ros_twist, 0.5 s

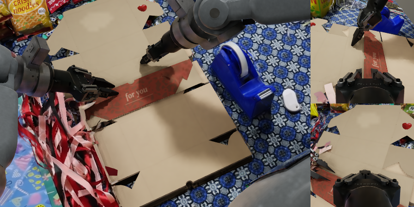R 536 -39 34, 36 39 -85, 27 -91 -31, 0. L 501 60 37, -21 -75 -63, -97 7 24, 24. Camera 35 204 959, 38 -21 -90, -49 -87 0

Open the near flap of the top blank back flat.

right_twist: {linear: {x: 0.000, y: -0.001, z: 0.000}, angular: {x: 0.00, y: 0.00, z: 0.00}}
right_gripper: {position: 0.000}
left_twist: {linear: {x: -0.020, y: 0.001, z: 0.023}, angular: {x: 0.00, y: 0.00, z: 0.00}}
left_gripper: {position: 0.024}
